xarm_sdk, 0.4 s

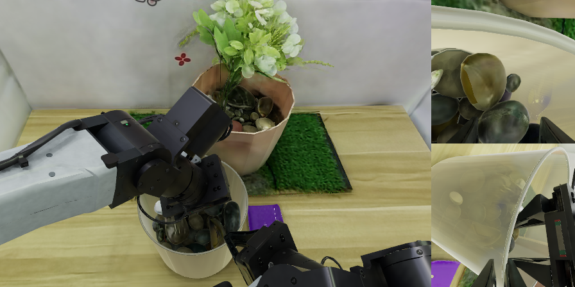R 100 50 149, 61 52 -60, 45 39 80, 10. L 193 78 107, 23 -38 -89, 13 -90 42, 46. Camera -38 96 557, 61 -5 -79, -5 -100 3
right.set_servo_cartesian([99.9, 50.4, 148.7, 126.8, 0.2, 130.9])
right.set_gripper_position(87)
left.set_servo_cartesian([193.2, 77.8, 106.8, 155.0, -9.2, 12.4])
left.set_gripper_position(396)

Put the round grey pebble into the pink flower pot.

right.set_servo_cartesian([100.0, 50.5, 148.4, 126.8, 0.3, 131.0])
right.set_gripper_position(49)
left.set_servo_cartesian([191.8, 79.3, 96.2, 156.6, -9.1, 12.1])
left.set_gripper_position(393)
